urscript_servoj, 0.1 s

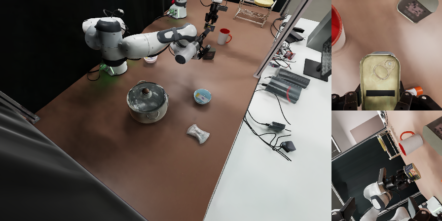R joints -50 73 81 -124 50 158 -16, 527 -107 257, 2 100 -3, -47 -1 -88, 88. L joints -33 5 3 -139 -41 150 32, 442 231 133, 2 -39 -92, -46 -82 34, 57. Camera 836 -1125 857, -29 46 -84, 85 53 0
servoj([-0.8709, 1.2728, 1.4144, -2.1620, 0.8664, 2.7568, -0.2856]) # right
rq_move(0) # right
servoj([-0.5767, 0.0833, 0.0504, -2.4291, -0.7184, 2.6114, 0.5617]) # left
rq_move(92) # left

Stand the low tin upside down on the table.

servoj([-0.8740, 1.2992, 1.4419, -2.1755, 0.8031, 2.7889, -0.4523]) # right
servoj([-0.5181, 0.0816, 0.0243, -2.3588, -1.2382, 2.4249, 0.9629]) # left
rq_move(209) # left
